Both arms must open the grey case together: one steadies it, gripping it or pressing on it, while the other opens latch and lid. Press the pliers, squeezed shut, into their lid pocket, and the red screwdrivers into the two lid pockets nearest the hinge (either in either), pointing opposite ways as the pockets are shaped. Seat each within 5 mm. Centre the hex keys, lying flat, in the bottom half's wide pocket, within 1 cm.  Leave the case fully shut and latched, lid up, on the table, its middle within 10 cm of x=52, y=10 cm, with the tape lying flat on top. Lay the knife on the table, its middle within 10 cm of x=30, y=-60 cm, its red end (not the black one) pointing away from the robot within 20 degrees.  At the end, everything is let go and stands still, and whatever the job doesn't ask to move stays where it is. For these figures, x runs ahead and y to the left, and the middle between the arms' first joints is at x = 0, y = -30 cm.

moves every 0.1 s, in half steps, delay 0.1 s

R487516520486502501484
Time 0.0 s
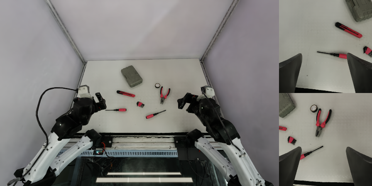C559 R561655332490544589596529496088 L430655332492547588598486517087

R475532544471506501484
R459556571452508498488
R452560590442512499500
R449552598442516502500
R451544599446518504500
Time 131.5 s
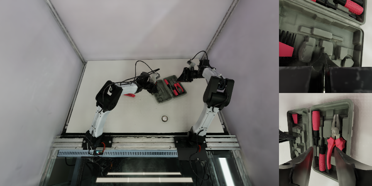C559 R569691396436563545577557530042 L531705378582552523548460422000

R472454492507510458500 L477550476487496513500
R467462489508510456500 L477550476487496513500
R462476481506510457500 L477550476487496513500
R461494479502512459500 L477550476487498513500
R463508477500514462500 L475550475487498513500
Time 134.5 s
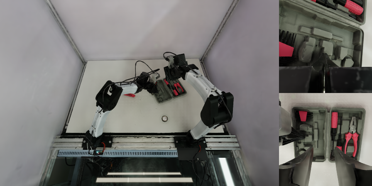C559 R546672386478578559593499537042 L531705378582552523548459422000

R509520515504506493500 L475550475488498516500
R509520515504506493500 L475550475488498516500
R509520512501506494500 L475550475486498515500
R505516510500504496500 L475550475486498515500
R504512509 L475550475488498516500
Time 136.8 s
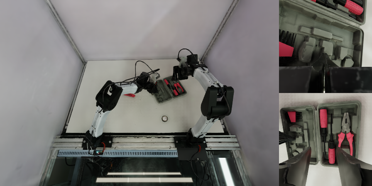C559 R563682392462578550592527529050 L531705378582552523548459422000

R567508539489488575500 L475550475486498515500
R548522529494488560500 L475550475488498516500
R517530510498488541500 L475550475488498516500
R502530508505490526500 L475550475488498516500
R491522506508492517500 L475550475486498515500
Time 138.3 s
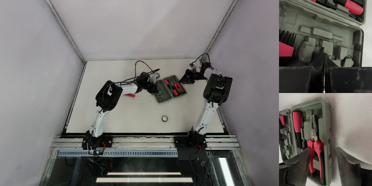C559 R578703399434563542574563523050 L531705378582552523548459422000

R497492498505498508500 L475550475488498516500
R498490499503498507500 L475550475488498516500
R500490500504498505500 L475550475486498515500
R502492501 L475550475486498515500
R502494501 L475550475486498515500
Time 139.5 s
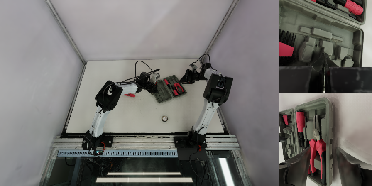C559 R577702399431559542572565526050 L531705378582552523548459422000

R458498484 L475550475486498515500
R450488481502502501500 L475550475486498515500
R447482479 L475550475486498515500
R451482484500500500500 L475550475488498516500
R461482490 L475550475488498516500
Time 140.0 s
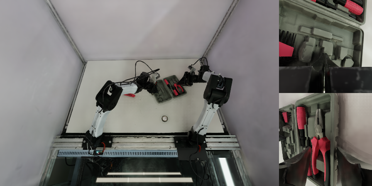C559 R574704395432559544572565526051 L531705378582552523548459422000

R461482490493498503500 L475550475488498516500
R459472486493498503500 L475550475488498516500
R457460485492498502500 L475550475488498516500
R456444487493498500500 L475550475486498515500
R453428488496498500500 L475550475486498515500
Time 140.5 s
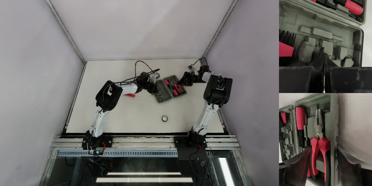C559 R574704395433560544574563525051 L531705378582552523548459422000

R451410484499500494500 L475550475488498516500
R445396478502500489500 L475550475488498516500
R437392473504500482500 L475550475488498516500
R429400466506500475500 L475550475488498516500
R421416461504500470500 L475550475486498515500
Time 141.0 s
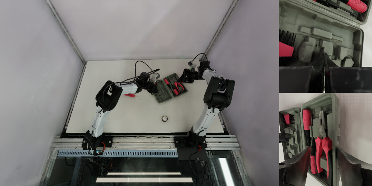C559 R572692395444567549583549528052 L531705378582552523548459422000

R414430456505500465500 L475550475486498515500
R407442452505500465500 L475550475488498516500
R404454450505502465500 L475550475488498516500
R400466448502502471500 L475550475488498516500
R403480447498504473500 L475550475488498516500
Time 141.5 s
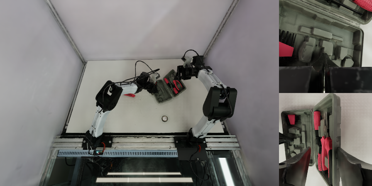C559 R561678391463573558592520533052 L531705378582552523548459422000

R408494451495504478500 L475550475488498516500
R419508452494506480500 L475550475486498515500
R428516456492506483500 L475550475486498515500
R435520457492506486500 L475550475488498516500
R444524461490506489500 L475550475488498516500
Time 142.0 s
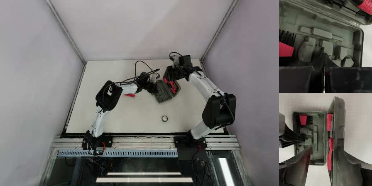C559 R548673387472574561593506536052 L531705378582552523548459422000

R454526464491506492500 L475550475488498516500
R471526471490506494500 L475550475486498515500
R486528477489508495500 L475550475486498515500
R496526479490510496500 L475550475488498516500
R500526481490510496500 L475550475488498516500
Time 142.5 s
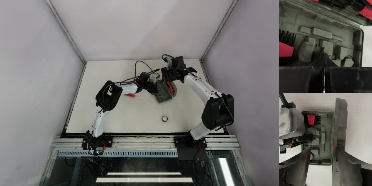C559 R541672385473574561593503537052 L531705378582552523548459422000

R500528481490510496500 L475550475488498516500
R498526480490508496500 L475550475486498515500
R500526481490508496500 L475550475488498516500
R502526482488506497500 L475550475488498516500
R504526482488504497500 L475550475488498516500
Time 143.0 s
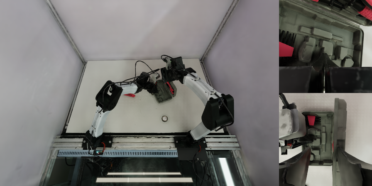C559 R540672385475574562593502536052 L531705378582552523548459422000

R506526483488504497500 L475550475486498515500
R505524484489502498500 L475550475486498515500
R502512485488502497500 L475550475488498516500
R500500488486502496500 L475550475488498516500
R505484496487500494500 L475550475488498516500
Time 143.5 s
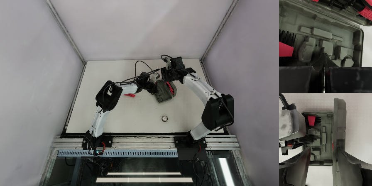C559 R540672384475574562594503534052 L531705378582552523548459422000

R509468508490500494500 L475550475488498516500
R529464522500500493500 L475550475486498515500
R549462535507500493500 L475550475486498515500
R548478537514500490500 L475550475488498516500
R544496539517500487500 L475550475488498516500
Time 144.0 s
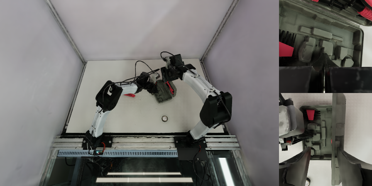C559 R542672383478580556594503534051 L531705378582552523548459422000

R530508535517498487500 L475550475488498516500
R522520530515498488500 L475550475487498513500
R519518523511498490500 L477548476487498513500
R512516519507498493500 L479546477487498513500
R509514515503496495500 L479546477487498513500
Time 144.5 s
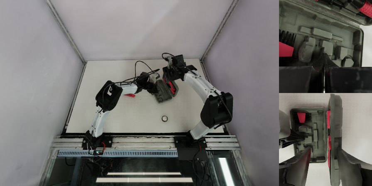C559 R546673386483578561594496533051 L531705378582552523548460422000

R507514511 L479546477487498513500
R505512510 L479546477487498513500
R505512510 L479546477487498513500
R505512510 L479546477487498513500
R505512510 L479546477487498513500
R496512507501498498500 L479546477487498513500
R486512503 L479546477487498513500
R474514496500498500500 L479546477487498513500
R462514489497498501500 L479546477487498513500
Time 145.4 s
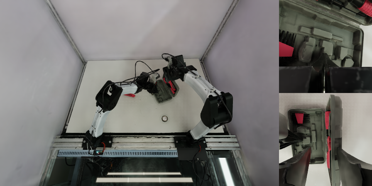C559 R546673387484577562595494532051 L531705378582552523548460422000

R459494486495498504500 L479546477487498513500
R458472484494496506500 L479546477487498513500
R467458489494496506500 L479546477487498513500
R476444497499496506500 L479546477487498513500
R484448507504496505500 L479546477487498513500
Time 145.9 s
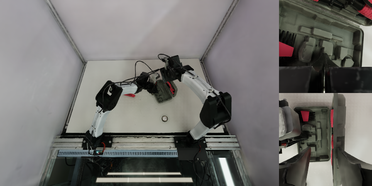C559 R541672383484580558594495533051 L531705378582552523547460422000

R486452515509496505500 L479546477487498513500
R500458526511496505500 L479546477487498513500
R513460536514496504500 L479546477487498513500
R528460543517496503500 L479546477487498513500
R537462546518496502500 L479546477487498513500
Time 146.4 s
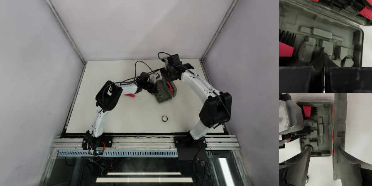C559 R541672381484582555594496533051 L531705378582552523547460422000

R534464547519498500500 L479546477487498513500
R527464545519498500500 L479546477487498513500
R514464539519496500500 L479546477487498513500
R507464537519494500500 L479546477487498513500
R507464537519496500500 L479546477487498513500
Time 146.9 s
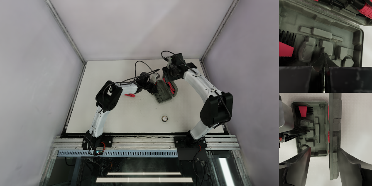C559 R545671383483582555594497533051 L531705378582552523547460422000

R507464537519496500500 L479546477487498513500
R506466536519498500500 L479546477487498513500
R501466533516498501500 L479546477487498513500
R496472526513498501500 L479546477487498513500
R497480517509500501500 L479546477487498513500
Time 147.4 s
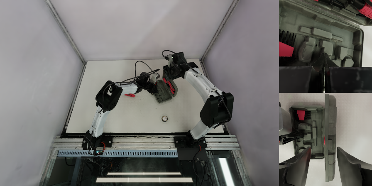C559 R546669386483579559594495534051 L531705378582552523547460422000

R499494506 L479546477487498513500
L479546477487498513500
R502504497 L479546477487498513500
R502504497 L479546477487498513500
R500504496 L479546477487498513500
R500504496 L479546477487498513500
R500504496 L479546477487498513500
R500504496 L479546477487498513500
R500504496 L479546477487498513500
R500504496 L479546477487498513500
R500504496 L479546477487498513500
R500504496 L479546477487498513500
R500504496 L479546477487498513500
R500504496 L479546477487498513500
R500504496 L479546477487498513500
R507504500496500502493 L478526475485498517500
R512504503497498505493 L476506474482500517500
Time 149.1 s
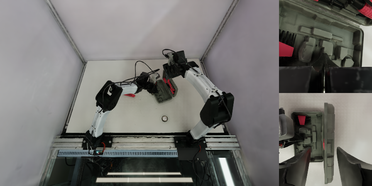C559 R546667388482577561594494534050 L531705378582552523547460422000

R519512507499498506495 L476466474482500517500
R523520512499498506500 L477428476486502515500
R517538510500500500500 L450408474491502511500
R513550510503500495500 L429392478
R496546500510500476500 L398380475506500499500
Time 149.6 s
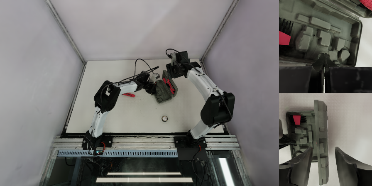C559 R550670388482578561595497532045 L526704373576562517552457426000

R485534491516502458500 L374376479510496495500
R466514479527502441500 L351380474510482499500
R448496470533500431500 L346388468510470504500
R449490464537502429500 L343400453507460511500
R452494456537504429500 L341412449507450519500
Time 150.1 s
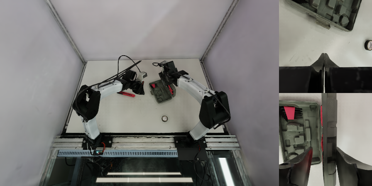C559 R543680383501576565590470533045 L499691365569568523562459433000

R461506457534506434500 L337424449505444522500
R467518458531508439500 L332434446503438525500
R476534466527510449500 L328440443501436524500
R480542467523510455500 L326446440500436526500
R492538471520510463500 L325448437500436526500
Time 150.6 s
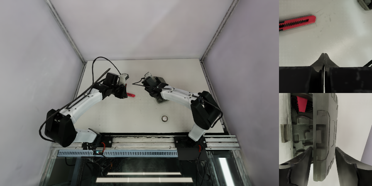C559 R530685372521562576572438531045 L469679353547577543586472456000

R496532476520510468500 L326450435498438527500
R499528483517508476500 L328452432498438527500
R501526484515508479500 L328454429497440528500
R499522486510506483500 L331448431499440528500
R497516489509506485500 L333440435502442527500
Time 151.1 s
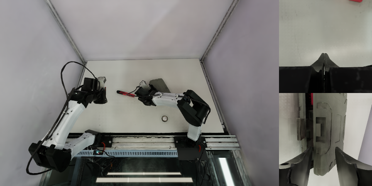C559 R525695368529555578563427527045 L433672339511585551599489497000

R491506488510506487500 L360436453507452523500
R484496488509506489500 L388436468511464521500
R479486492510504492500 L435448488513482513500
R476482497509504494500 L468456502515492509500
R487480499509504494500 L486460510517498506500
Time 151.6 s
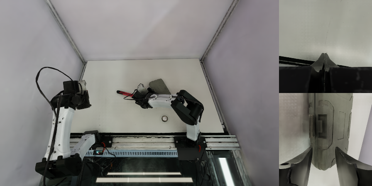C559 R523698365531554578561426526045 L414668331490587548598499521000

R496484500507504493500 L492460516518500504500
R500486500507502493500 L492460516518500504500
R500486500505502491500 L493460519518500504500
R499486502507502493500 L494462517518498504500
R499486502507502493500 L494474513515498502500
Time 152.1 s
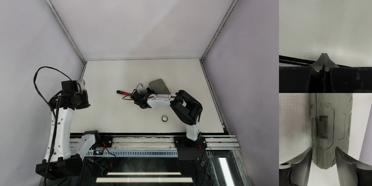C559 R521698365532553579562425525045 L413665331489585551598500521000

R499488502506500494500 L495488511509498501500
R500490500503500495500 L496496510
R500494500 L498500508
R500496500 L500500504
hold
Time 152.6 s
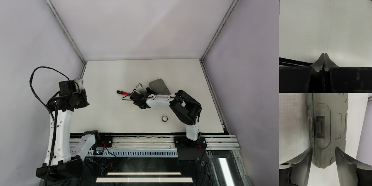C559 R521696365534550580559423523045 L413662332488582556598500522000

hold
hold
hold
R492506502491502506522
R485510502484506514522
R471514517477508526516
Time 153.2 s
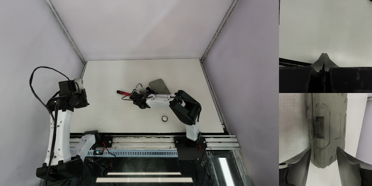C559 R521696366534550580559423523058 L413662332488582556598500522000

R461520525472510534500
R472528537474508535500
R488534542478506531500
R501534533481504523500
R499530528486502519500
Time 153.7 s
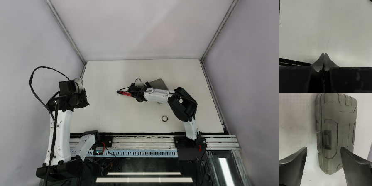C559 R516698372530563572572436526066 L413662332488582556598500522000

R492518521490498517500
R491510515494498513500
R498506515494496513500
R507504519497496512500
R520504521495496516500
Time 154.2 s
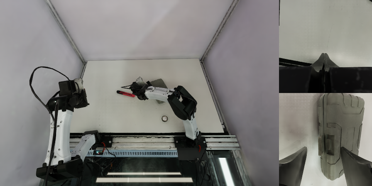C559 R516700374528566570575439528066 L413662332488582556598500522000

R532504520491496518500
R530496512486494531500
R518480509484494544500
R515480509485496552500
R513488510486494553500
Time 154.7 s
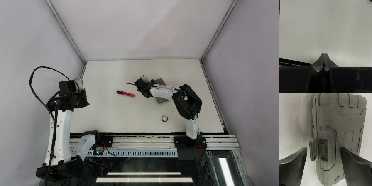C559 R522700376522572566581449530066 L413662332488582556598500522000

R506506501491494541500
R501522494494492529500
R496526488494492525500
R494534482490492527500
R498534480486494527500
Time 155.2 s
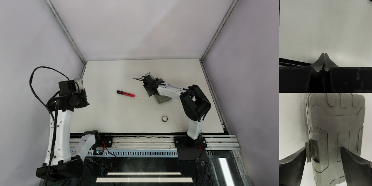C559 R524700378511575565588462529066 L413662332488582556598500522000

R501536479483494527500
R501536479482494522500
R502538478482494517500
R501540475482494515500
R501540475483494513500
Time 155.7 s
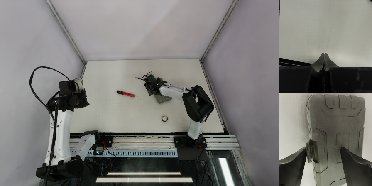C559 R524699378505575566590468529066 L413662332488582556598500522000

R501540475483494513500
R501540475483494513500
R501540475483494513500
R501540475483494513500
R501540475483494513470
R501540475483494513470
R500542474481494512477
R506548468479496508495
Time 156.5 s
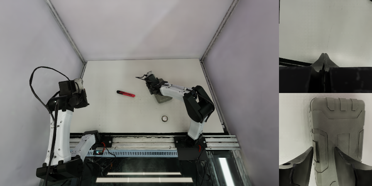C559 R524698379503574567591469529040 L413662332488582556598500522000

R507550469479496508500
R507550469479496508500
R507550469479496508500
R507550469479496508500
R507550469479496508500
R507550469479496508500
R507550469479496508500
R507550469479496508500
R507550469479496508500
R507550469479496508500
R507550469479496508500
R507550469479496508500
R507550469479496508500
R509550466477496507518 L519508519497524505540
R510552464477496507518 L536516536495546511540
R515530465475498503514 L563528558490578517540
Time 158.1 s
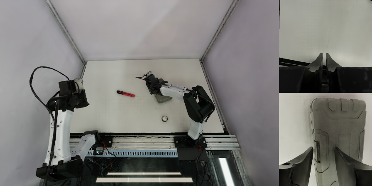C559 R523698379502575566591471530049 L413663333488583555598501519022

R521506466475500499500 L583536575488598519518
R528468463472512499500 L593540581487608520514
R528432466474522505500 L597538583491614518507
R538420458471550520500 L598532584492616516500
R552426443469572531500 L599522587496616514500
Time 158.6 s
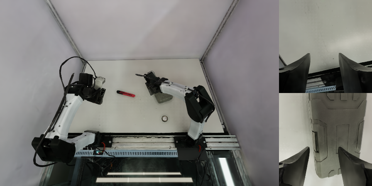C559 R525694375507581558592472528057 L427673343507591541592510463055

R572444422464588536500 L600524585494618513500
R577454409461594540500 L602530579492618514500
R570452409463596541500 L600532574488618512500
R563450412465596542500 L602532567485618512500
R550454427472580537500 L600534559483618513500
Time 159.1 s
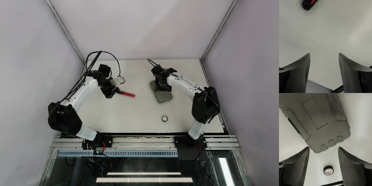C559 R538685366518591536598487482057 L444680360519596523548511413055

R538460441477566533500 L598536554480620513500
R519470458487540525500 L594546549478612512500
R501476475493522519500 L591554547478604512500
R493480484498510515500 L564556518481572507500
R492482490501504514500 L537552493485542502500
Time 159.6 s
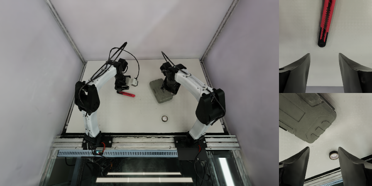C559 R545682360518596522588494453057 L461690376517599503486505401055

R494482491502502513500 L514528473488522500500
R493482493502502513500 L510510473492512498500
R494482491502502513500 L511508474492508498500
R494482491502502513500 L510508476492506498500
R495484492501502510500 L509506477493506496500
